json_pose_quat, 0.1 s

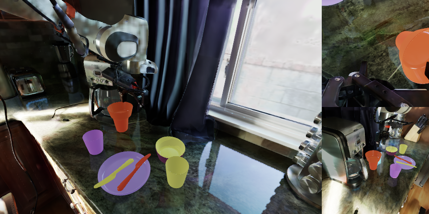R 596 95 169, 0 18 -98, -11 98 17, 88. Camera 217 -400 493, 67 58 -47, 66 -75 2
{"arm": {"position": [0.596, 0.095, 0.169], "rotation": [0.006, -0.054, 0.995, 0.088], "gripper": 0.088}}

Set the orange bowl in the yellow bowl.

{"arm": {"position": [0.600, 0.122, 0.160], "rotation": [-0.006, -0.061, 0.990, 0.124]}}
